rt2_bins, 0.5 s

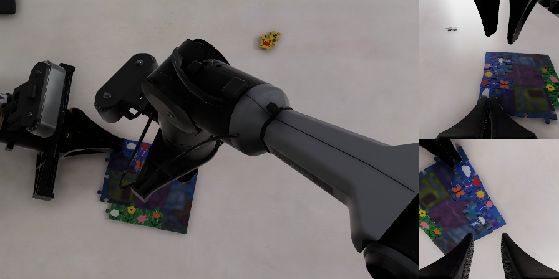R 252 -31 49, 0 -2 -100, 75 -66 1, 28. L 278 62 11, -10 -89 -44, -99 10 2, 1. Camera 19 -10 831, 31 -6 -95, -1 -100 6

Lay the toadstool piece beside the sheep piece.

0 153 94 126 128 128 79 181 128 128 128 128 128 128 252
